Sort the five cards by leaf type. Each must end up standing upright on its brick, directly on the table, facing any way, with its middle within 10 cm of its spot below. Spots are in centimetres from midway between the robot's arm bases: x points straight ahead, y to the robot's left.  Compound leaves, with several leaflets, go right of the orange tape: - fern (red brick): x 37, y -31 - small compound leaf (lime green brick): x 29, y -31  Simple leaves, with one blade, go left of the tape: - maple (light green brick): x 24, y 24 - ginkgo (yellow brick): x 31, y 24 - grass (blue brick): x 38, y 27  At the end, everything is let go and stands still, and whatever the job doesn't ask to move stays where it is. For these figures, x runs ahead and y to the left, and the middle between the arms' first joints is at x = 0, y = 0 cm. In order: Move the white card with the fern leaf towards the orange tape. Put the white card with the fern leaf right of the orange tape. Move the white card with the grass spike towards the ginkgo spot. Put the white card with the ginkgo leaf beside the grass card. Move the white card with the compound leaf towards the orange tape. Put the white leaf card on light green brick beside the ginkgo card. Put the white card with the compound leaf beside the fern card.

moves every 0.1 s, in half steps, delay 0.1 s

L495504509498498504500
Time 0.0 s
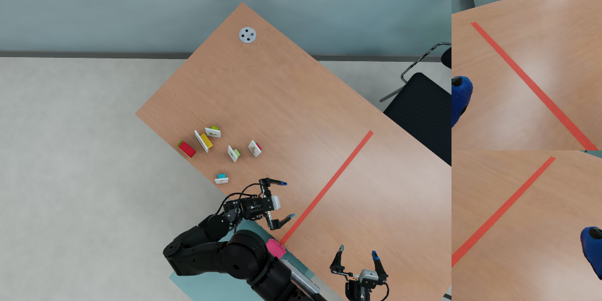C580 R609764219519530593598495482096e568731130 L553759259595523521522498403095e465729216

L490508516497496505500
L480516535496492511500
L471524550494490518500e489490533
L468526561495488522500e488488542
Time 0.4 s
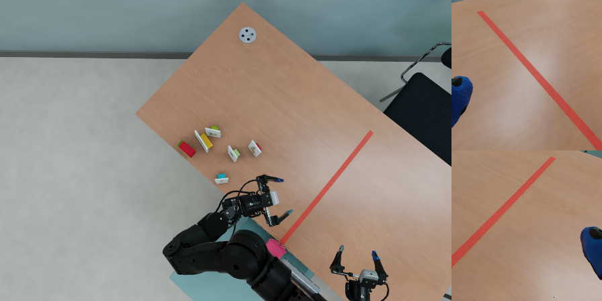C580 R609764219519530593598495482096e568731130 L550762265592531525528495404095e465729218

L465528564495488522500
L471524553494488518500
L470524554494488518494
L468524558494488521494
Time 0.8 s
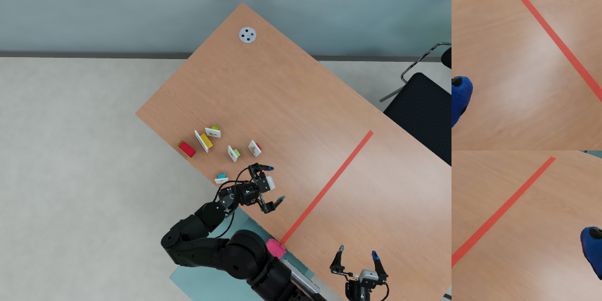C580 R609764219519530593598495482096e568731130 L544768275584545530536495407093e464728224

L471522556497488518500
L472520554496488517500
L468526558493488519500
L470520554497488518500
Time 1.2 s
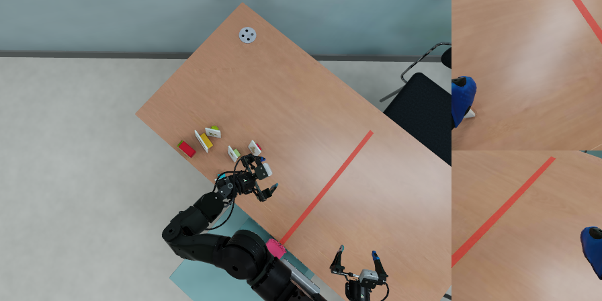C580 R609764219519530593598495482096e568731130 L537773286575557535545496411089e465728230

L470522554495488519500
L471524553493488519500
L473520552496490517500
L485512528496494508500
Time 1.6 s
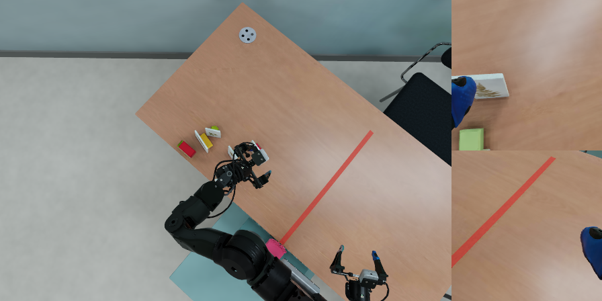C580 R609764219519530593598495482096e568731130 L532778297564567538552499415089e466729236

L488510523496494508500
L486512524495496509500
L486510527496496508500
L488510520498496507500
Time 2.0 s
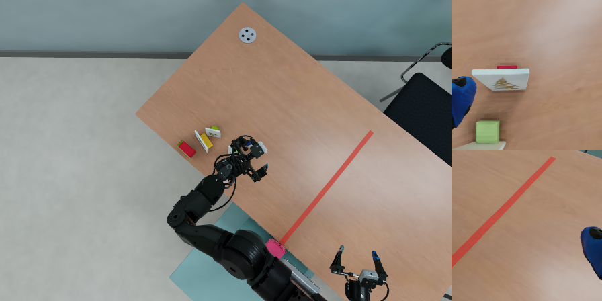C580 R609764219519530593598495482096e568731130 L529780302558571539556500417089e468729240

L490508513498496507500
L495506509
L493504511498498504500
L493506511
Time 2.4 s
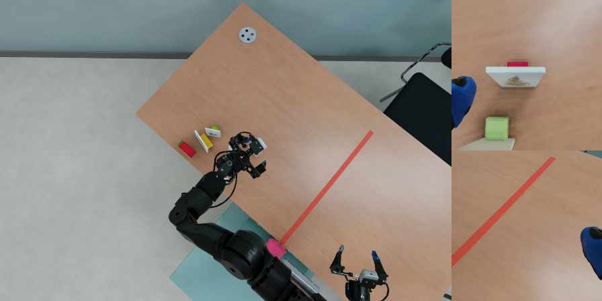C580 R609764219519530593598495482096e568731130 L528781304555574539557500418089e469729242

L493504514498498504500
L493504511498498504500
L497502505
hold
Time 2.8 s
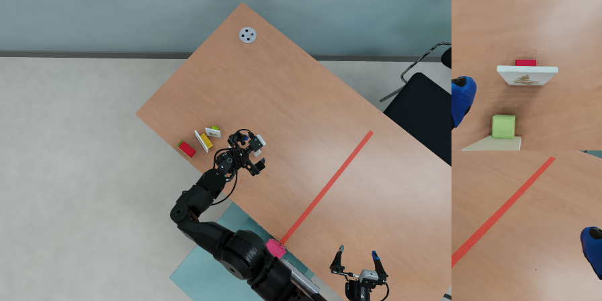C580 R609764219519530593598495482096e568731130 L526782306553575540559501419089e469729243

hold
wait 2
L498508504
L496516508
L502536512501502502500
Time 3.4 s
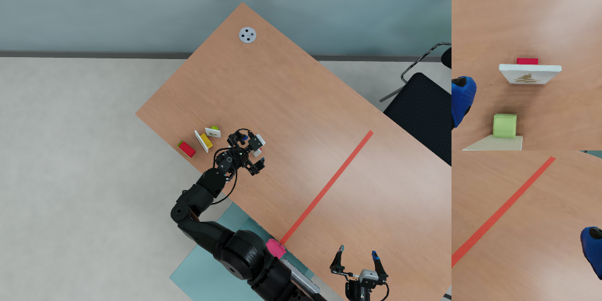C580 R609764219519530593598495482096e568731130 L526784307553575539559501419089e471730244

L507552512
L515562508
L519562510
L515538506
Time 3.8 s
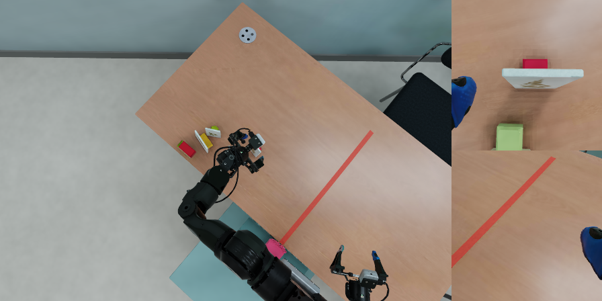C580 R609764219519530593598495482096e568731130 L528795310552575540558503419089e475735246

L513524503
L509520505500502500500
L508516501497502500460
L506506498499502498460
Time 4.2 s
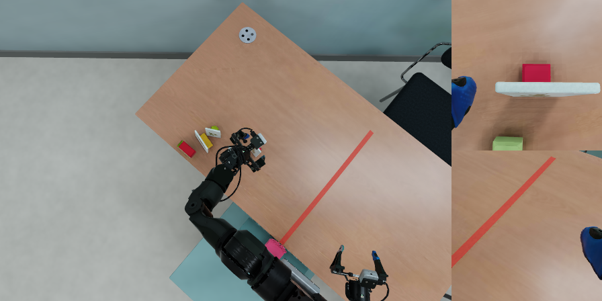C580 R609764219519530593598495482096e568731130 L529799311552576539558502419076e479737247

L506502498500500500460
L503502495500500500460
L503502495499502498460
L505502496499502498460
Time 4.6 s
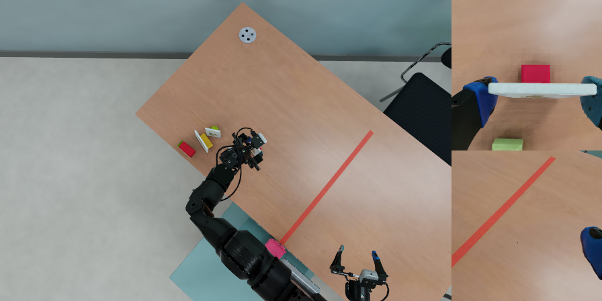C580 R609764219519530593598495482096e568731130 L529799311552576539558502418056e480737247

L503502497500500500460
L506490492
L510476487
L513454481
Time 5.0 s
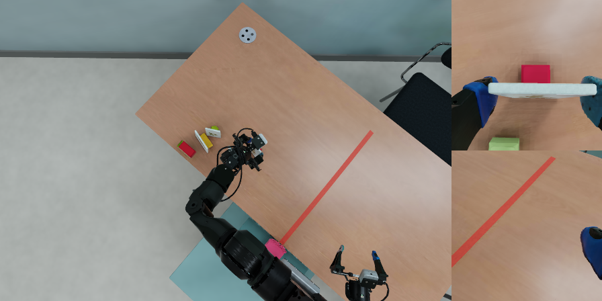C580 R609764219519530593598495482096e568731130 L530797309552576538557501418056e478737247

L513438484
L509458489
L505484496
hold
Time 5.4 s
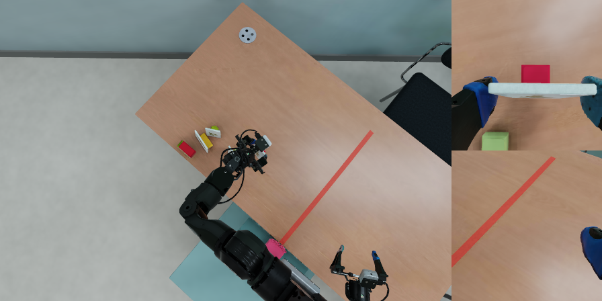C580 R609764219519530593598495482096e568731130 L532790307553576538557502418056e475735245

hold
hold
hold
hold
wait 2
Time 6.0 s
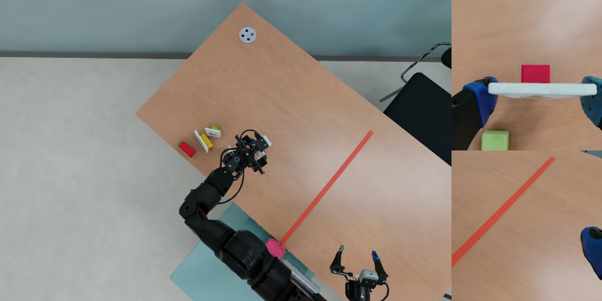C580 R609764219519530593598495482096e568731130 L532790307553576539557502418056e475735245

hold
L509500489
L518500477
L533504459
L546508443
L540508448
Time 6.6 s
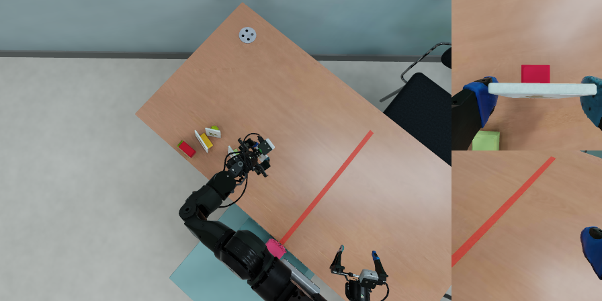C580 R609764219519530593598495482096e568731130 L537789301552576540559503419056e475736243

L542506447
L545506444
L556506433497504497490
L540506451
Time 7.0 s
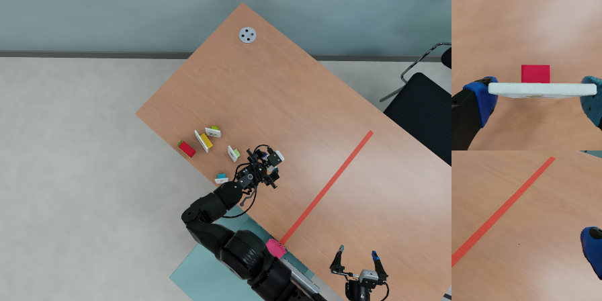C580 R609764219519530593598495482096e568731130 L545790291552576540558503419056e477739239

L538506452
L543506446
L556506433
L543504451
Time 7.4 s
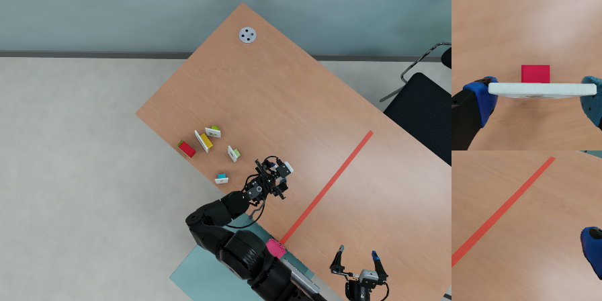C580 R609764219519530593598495482096e568731130 L552791282552576539558503419056e480743235

L542504454
L546506449
L557508434
L542504454
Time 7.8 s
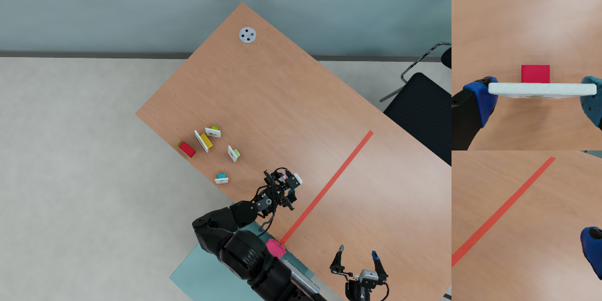C580 R609764219519530593598495482096e568731130 L560793272552576540558503419056e484746231

L541506458499504496490
L539512459
L541516453
L532512463
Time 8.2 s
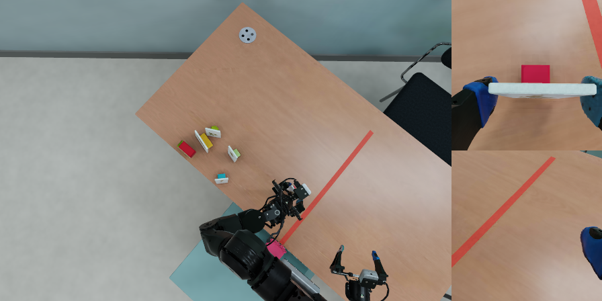C580 R609764219519530593598495482096e568731130 L567795264553575539557502418056e489749228

L522506479
L517508483
L517510486
L519510482
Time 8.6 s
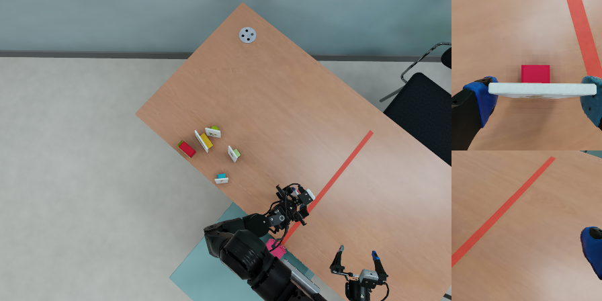C580 R609764219519530593598495482096e568731130 L570796261553575538557502418056e492750226

L516508484
L514508486
L513508487
L512510490
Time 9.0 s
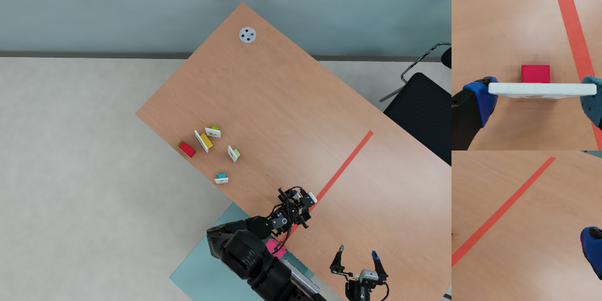C580 R609764219519530593598495482096e568731130 L571798259553576538557502418056e493751225

L511512491
L508508494500502500531
L504508492498502501531
L502506493498502501525
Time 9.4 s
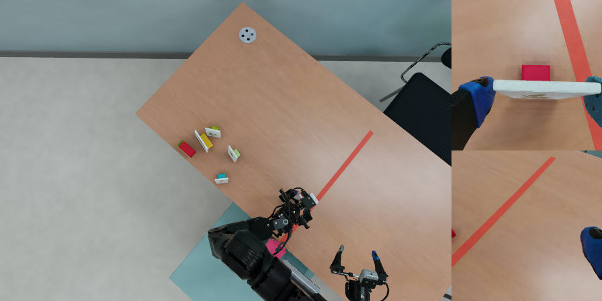C580 R609764219519530593598495482096e568731130 L572799259553575539557502418080e494751225

L505502493499502498507
L505500493
L503502495
L503500495
L503502495
L503502495
L503502495
L503502495
L503502495
L503502495
L503502495
L503500495
